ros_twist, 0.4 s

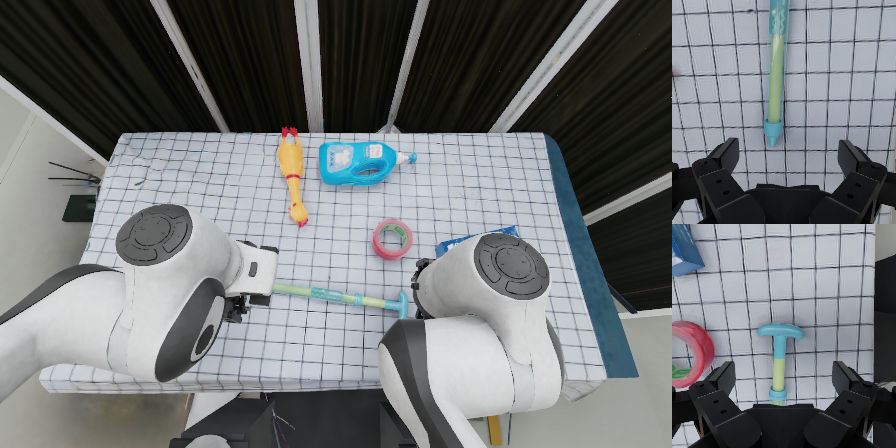R 348 -184 165, -1 0 -100, -100 9 1, 85. L 373 161 171, 0 0 -100, -100 8 0, 85. Camera 286 -14 753, 36 0 -93, 2 -100 1

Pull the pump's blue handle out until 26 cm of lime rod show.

right_twist: {linear: {x: 0.010, y: 0.036, z: -0.096}, angular: {x: 0.00, y: 0.00, z: -0.05}}
right_gripper: {position: 0.085}
left_twist: {linear: {x: 0.026, y: -0.063, z: -0.103}, angular: {x: 0.00, y: 0.00, z: -0.08}}
left_gripper: {position: 0.085}
